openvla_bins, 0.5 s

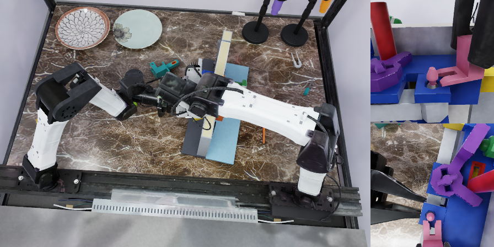R 23 -58 828, -3 -10 99, 100 -3 3, 15. L 11 -59 905, 97 21 -7, -22 90 -38, 12. Camera 926, 2 -39 -92

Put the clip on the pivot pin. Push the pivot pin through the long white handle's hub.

127 126 130 128 128 128 0 128 128 128 128 128 128 1
